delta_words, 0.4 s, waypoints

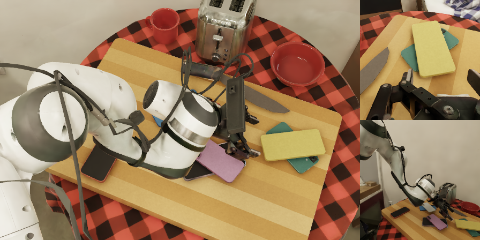R 202 1041 519, 79 61 -1, -4 4 -100, 88. Camera 1146, 0 88 48, 100 0 0

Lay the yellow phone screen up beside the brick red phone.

R right 47 down 29 near 6 tipnear 2 ccw 9 tipright 1 open 1
